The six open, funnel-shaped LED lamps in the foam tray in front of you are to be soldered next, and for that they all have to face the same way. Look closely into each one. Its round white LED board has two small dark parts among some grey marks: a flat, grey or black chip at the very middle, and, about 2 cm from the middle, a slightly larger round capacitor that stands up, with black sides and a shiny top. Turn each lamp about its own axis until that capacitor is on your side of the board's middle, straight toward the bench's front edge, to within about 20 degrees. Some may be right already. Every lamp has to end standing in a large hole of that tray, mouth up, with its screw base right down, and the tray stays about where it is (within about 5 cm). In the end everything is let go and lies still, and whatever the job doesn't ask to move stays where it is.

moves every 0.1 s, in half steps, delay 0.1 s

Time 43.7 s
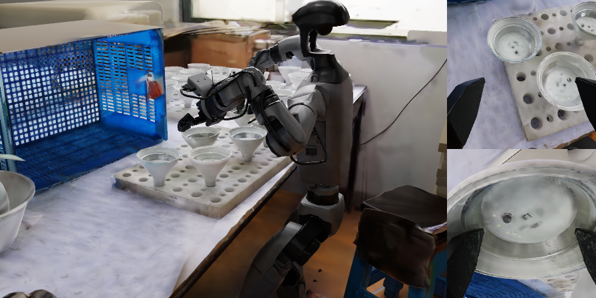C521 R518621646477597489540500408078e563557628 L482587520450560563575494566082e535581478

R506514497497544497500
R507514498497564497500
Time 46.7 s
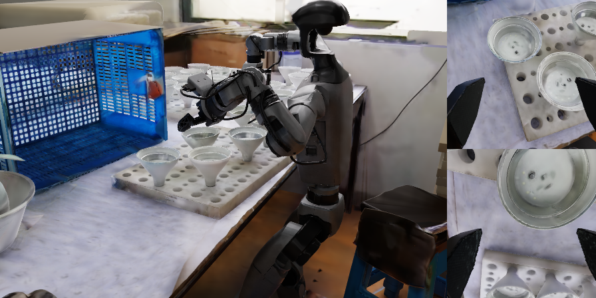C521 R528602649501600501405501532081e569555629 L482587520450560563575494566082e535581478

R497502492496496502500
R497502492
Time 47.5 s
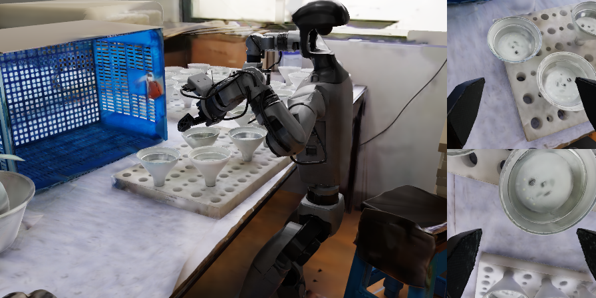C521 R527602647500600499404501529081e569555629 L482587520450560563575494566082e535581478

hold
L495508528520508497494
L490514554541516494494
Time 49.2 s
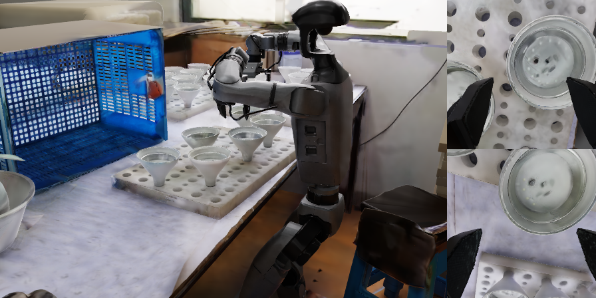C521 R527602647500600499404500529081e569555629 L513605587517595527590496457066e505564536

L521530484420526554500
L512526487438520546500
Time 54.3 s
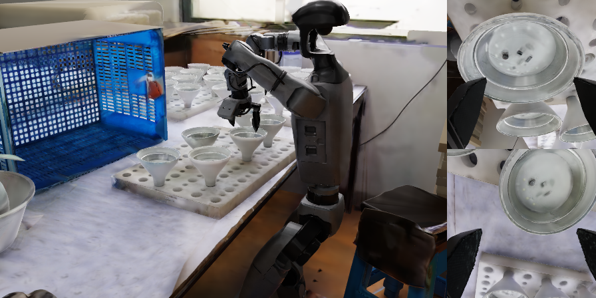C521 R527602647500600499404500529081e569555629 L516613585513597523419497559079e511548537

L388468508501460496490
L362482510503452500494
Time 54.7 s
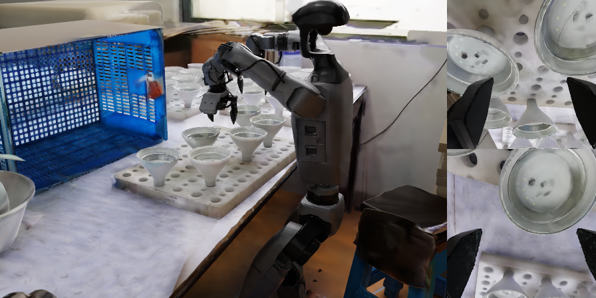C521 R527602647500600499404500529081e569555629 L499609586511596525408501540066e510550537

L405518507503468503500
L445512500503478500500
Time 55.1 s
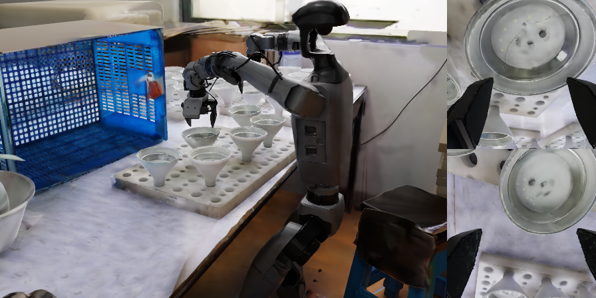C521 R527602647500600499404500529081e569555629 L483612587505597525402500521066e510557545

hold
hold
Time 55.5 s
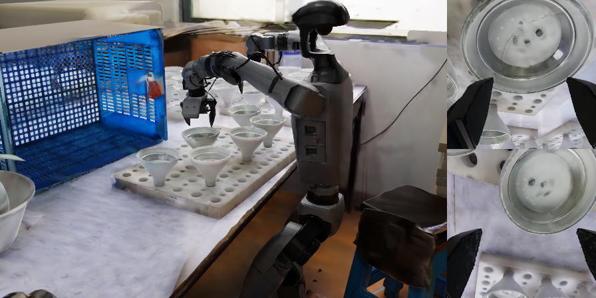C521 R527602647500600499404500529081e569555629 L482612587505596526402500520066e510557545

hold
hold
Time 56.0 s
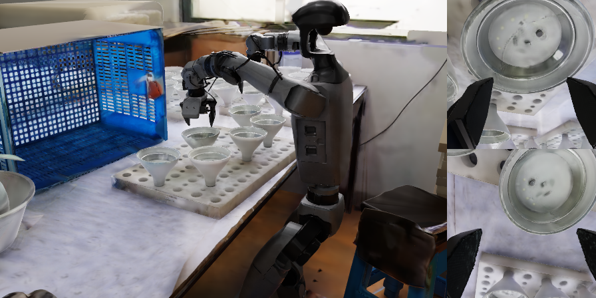C521 R527602647500600499404500529081e569555629 L482612587505596526402500519067e509558545

L510572501499502499514
L509554505501502499512
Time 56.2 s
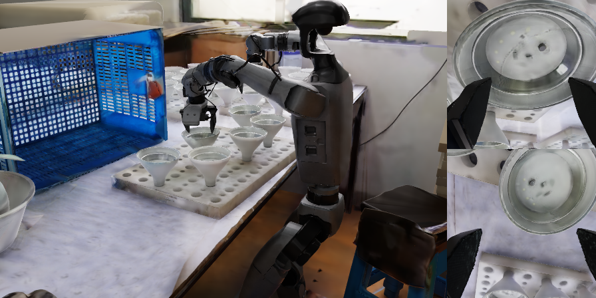C521 R527602647500600499404500529081e569555629 L482619586506597525402501519072e508560545

L506526505503498500507
L504516504501492499500
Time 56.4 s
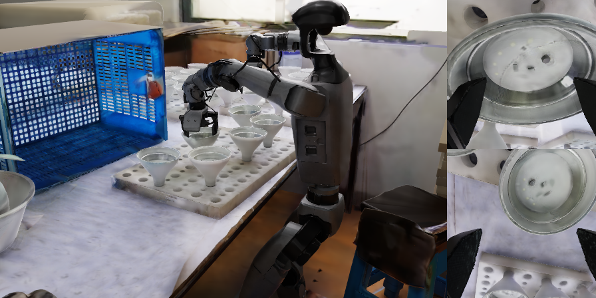C521 R527602647500600499404500529081e569555629 L483622587505596526402500519078e508562545

L507516501499476499500e504496507
L506516500496462499500e506494508
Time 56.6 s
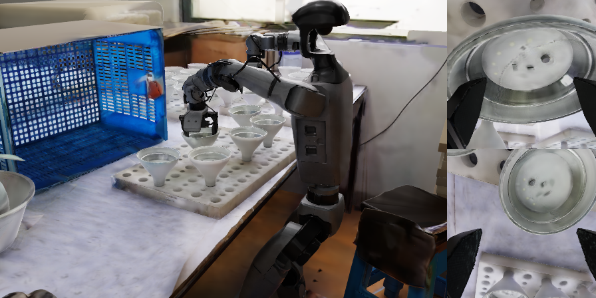C521 R527602647500600499404500529081e569555629 L482622587504596528401500516078e508561544

L506518497494442497500
L505516494496430496500
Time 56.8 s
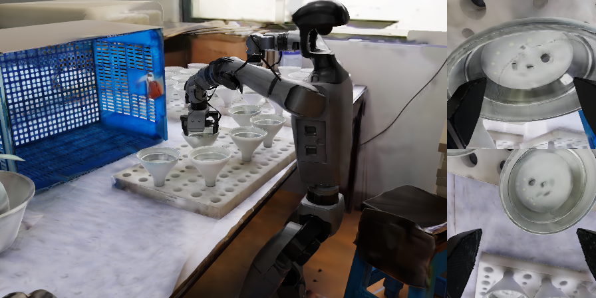C521 R527602647500600499404500529081e569555629 L483622588502596528400499507078e508560545

L508516494496430496500
L510518493496436496500
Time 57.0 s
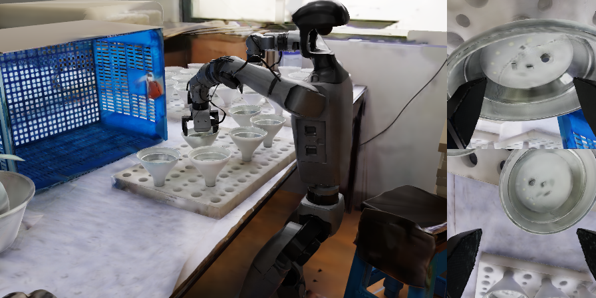C521 R527602647500600499404500529081e569555629 L482622588494596528402499481078e509560545

L510518493496444493500
L510516493496448493500
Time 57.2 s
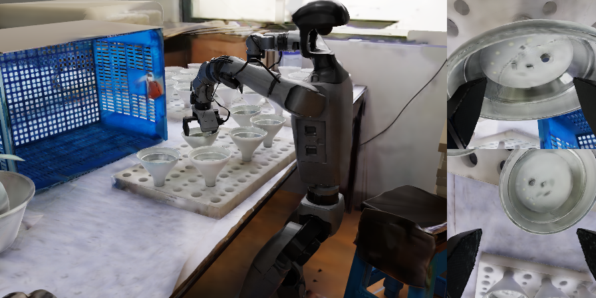C521 R527602647500600499404500529081e569555629 L482622588488596526407498463078e509560545

L511516494496452493500
L513518495498454493500
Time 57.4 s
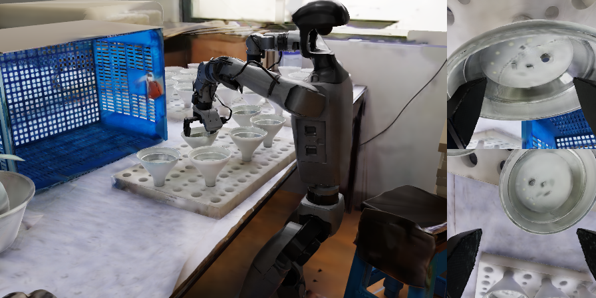C521 R527602647500600499404500529081e569555629 L482622587484596523414498449078e508561545

L514516497498452493500
L514516497498450493500
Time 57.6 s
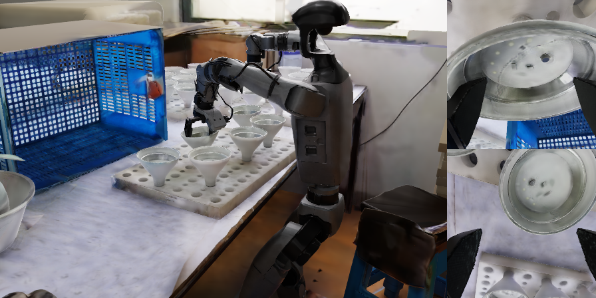C521 R527602647500600499404500529081e569555629 L482622587481596521422498437078e508561544

L514516497498438493500
L514518497500426492500
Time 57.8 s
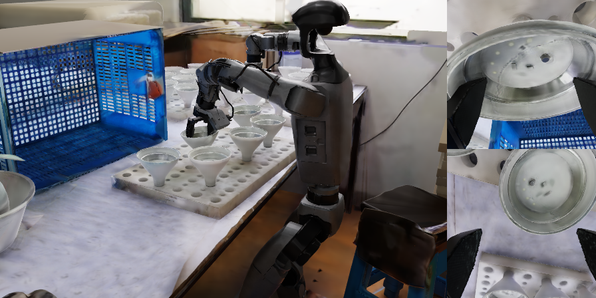C521 R527602647500600499404500529081e569555629 L482621587477596517433497426078e507561543

L513518495500404492500
L514518497501390490500
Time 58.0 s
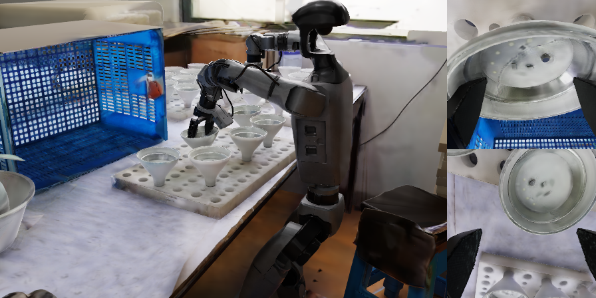C521 R527602647500600499404500529081e569555629 L482621586473596511452497412078e507561543

L517518497503378491500e504530523
L520518499503374491500e510538536
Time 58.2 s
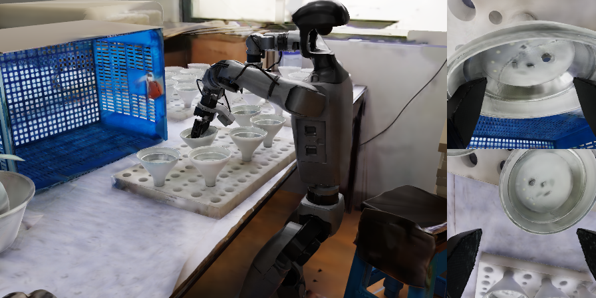C521 R527602647500600499404500529081e569555629 L482621586470595501485497401078e508562544

L521516504505398491500
L513514501504420493500
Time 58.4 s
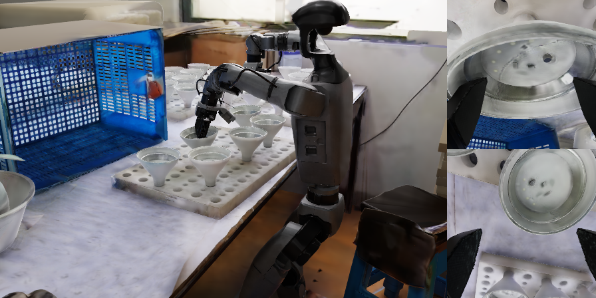C521 R527602647500600499404500529081e569555629 L482622586472595491521497402077e508565547

L513502504504458493500
L510488504503480494500
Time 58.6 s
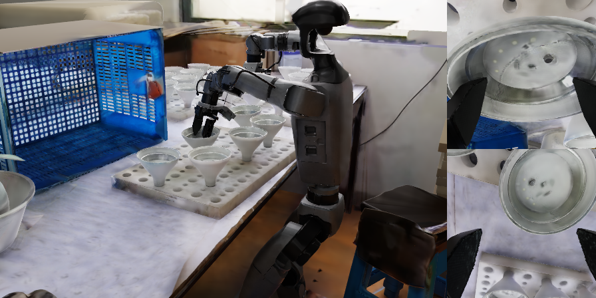C521 R527602647500600499404500529081e569555629 L483622586475596486541497409077e510566550

L509466503503496494500
L507444504
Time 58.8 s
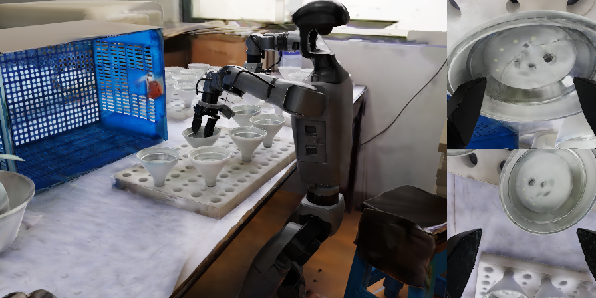C521 R527602647500600499404500529081e569555629 L484620586477596485546497411079e511566551

L508442483504490496493
L513454463505480491494
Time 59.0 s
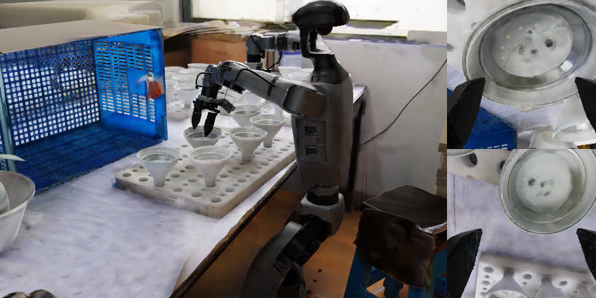C521 R527602647500600499404500529081e569555629 L484615586477596485547498412080e510563549

L520464423508460486488
L531468403512448481490e489440410
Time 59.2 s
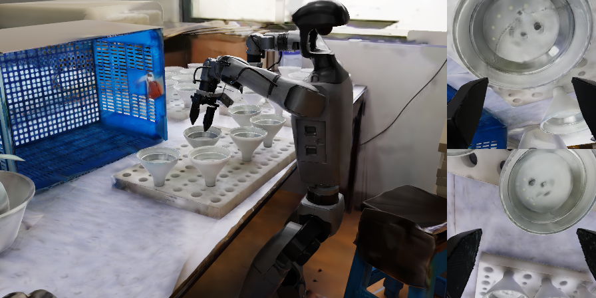C521 R527602647500600499404500529081e569555629 L483611581480597485555498416074e509559545

L536478386516438482494e494444393
L543494381515438481500
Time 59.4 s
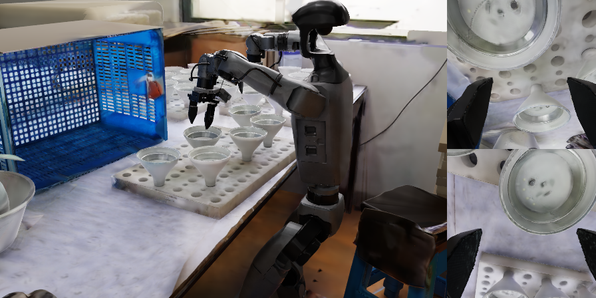C521 R527602647500600499404500529081e569555629 L484606572487598487569500427067e508554536

L538516374515436481500
L539522383517440485500
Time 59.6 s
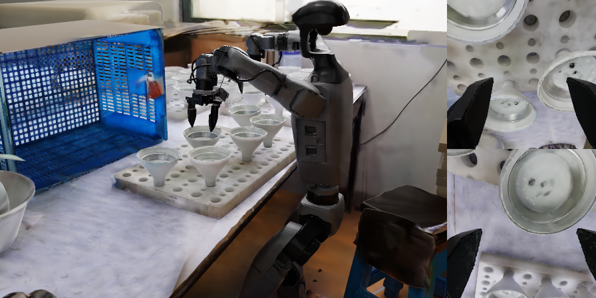C521 R527602647500600499404500529081e569555629 L487606560495599490583499444066e508551525

L530528407514452491500
L525532430511464494500
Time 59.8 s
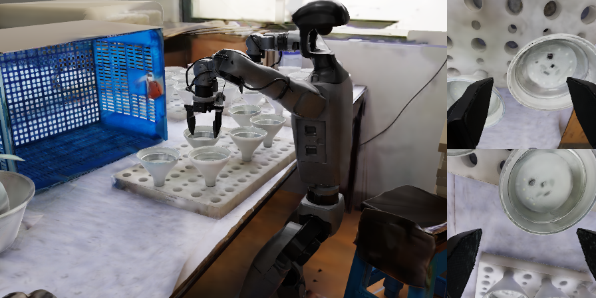C521 R527602647500600499404500529081e569555629 L488607552499600494591498458066e508551516

L516524468506484497500
L510512490
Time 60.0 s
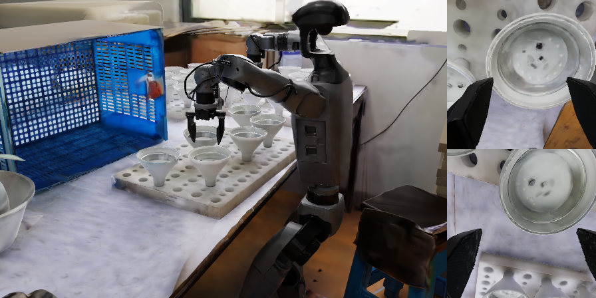C521 R527602647500600499404500529081e569555629 L490610543502600499596498472066e510552508

L506504505
L503502506
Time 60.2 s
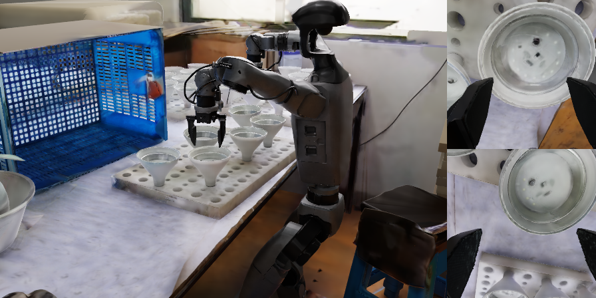C521 R527602647500600499404500529081e569555629 L491610542502600500597498475066e510553507

L503502506
L502502507
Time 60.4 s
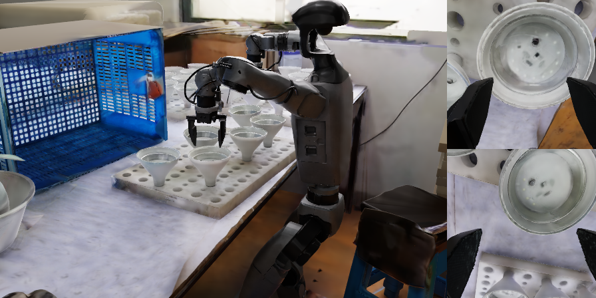C521 R527602647500600499404500529081e569555629 L491611542502600500597497475066e510553507

L502500507
hold
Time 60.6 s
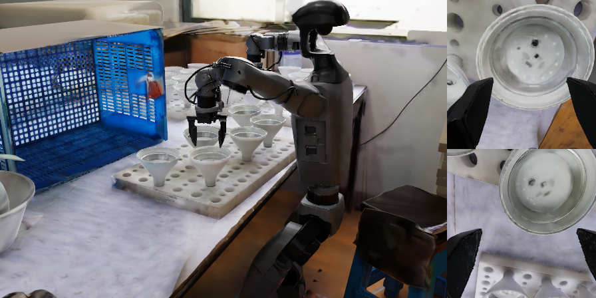C521 R527602647500600499404500529081e569555629 L491611543503600500596497474066e510553507

hold
hold
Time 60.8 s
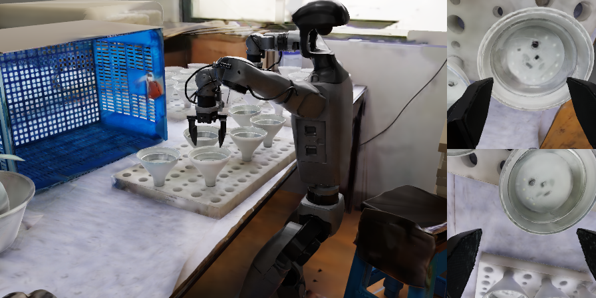C521 R527602647500600499404500529081e569555629 L491611543502600500596498473066e510553507

hold
L507518493
L512536487
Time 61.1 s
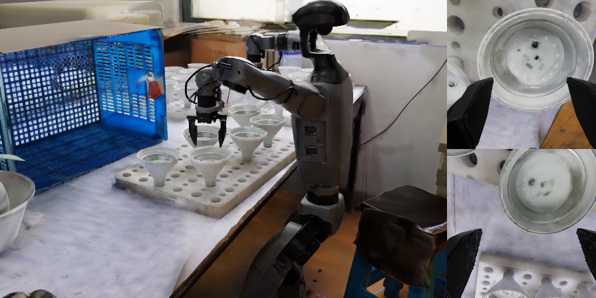C521 R527602647500600499404500529081e569555629 L491611543502600500596498473066e510553507

L512546490499500499504
L506544497
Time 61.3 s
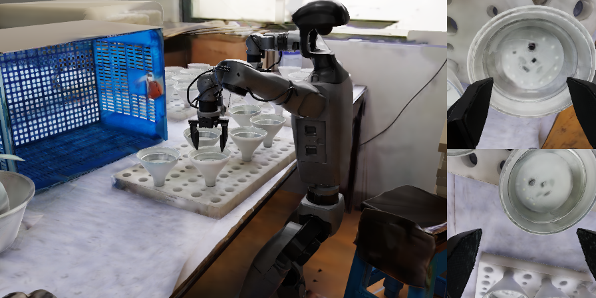C521 R527602647500600499404500529081e569555629 L492614542503600499596497472066e510554506

L500540500501500501514
L499538501501500501512
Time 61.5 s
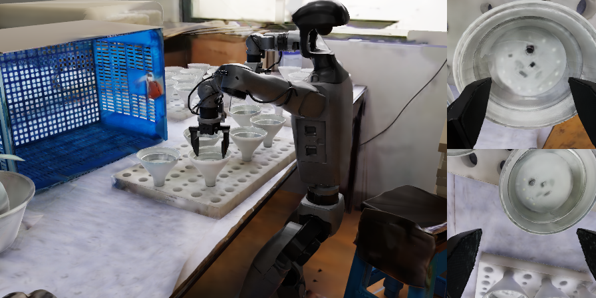C521 R527602647500600499404500529081e569555629 L493619541503600499596497473072e509557506

L500522503501506501507
L500512500500508500500
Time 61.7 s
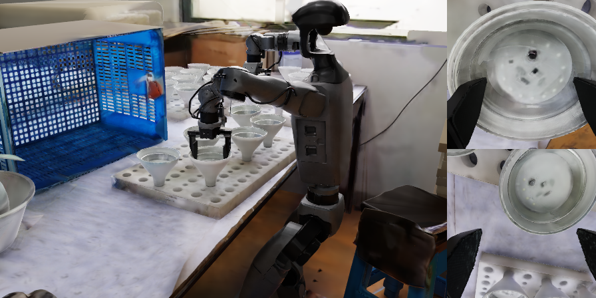C521 R527602647500600499404500529081e569555629 L493621542502600499596498473078e508558506

L501510499499526499500
L503510497499540499500
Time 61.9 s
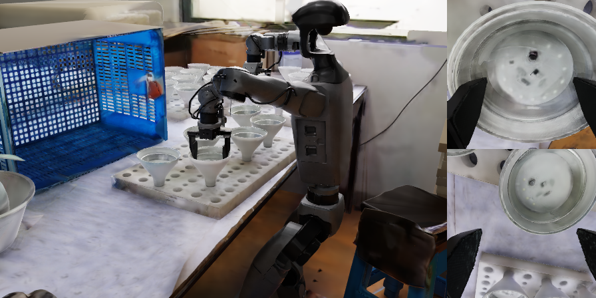C521 R527602647500600499404500529081e569555629 L493621542502600500596498471078e508558506

L503510497499574499500
L504510496499600499500
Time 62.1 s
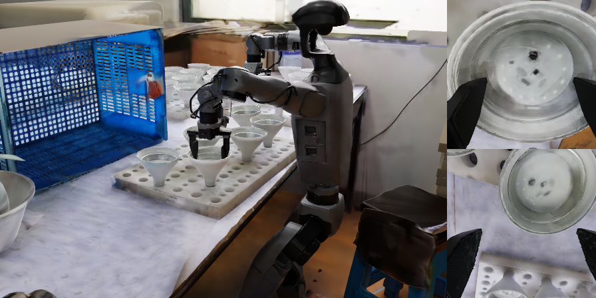C521 R527602647500600499404500529081e569555629 L492621542502600500591498459078e509558505

L504510496497618500500
L504510496497620500500e504522479
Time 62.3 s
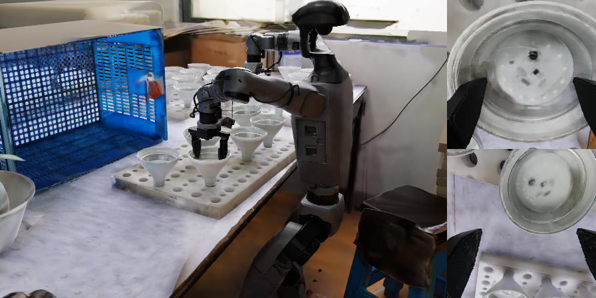C521 R527602647500600499404500529081e569555629 L493621541502600500575499434077e510558503

L506510497499620499500e498526487
L504510498499618499500
